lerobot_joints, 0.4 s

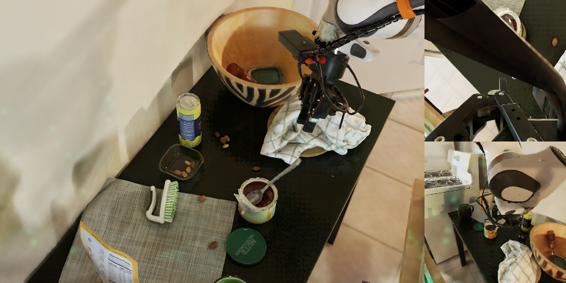R joints 57 -29 -93 -137 -1 125 120, 403 -178 193, 8 51 -85, 48 -77 -42, 37. Camera 319 578 1049, 23 -58 -78, -93 -37 0
{"j1.pos": 57.0, "j2.pos": -29.1, "j3.pos": -93.0, "j4.pos": -137.0, "j5.pos": -0.9, "j6.pos": 125.3, "j7.pos": 119.7, "grip.pos": 41}

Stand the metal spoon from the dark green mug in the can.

{"j1.pos": 56.3, "j2.pos": -27.7, "j3.pos": -92.4, "j4.pos": -137.7, "j5.pos": 0.1, "j6.pos": 125.5, "j7.pos": 118.9, "grip.pos": 41}
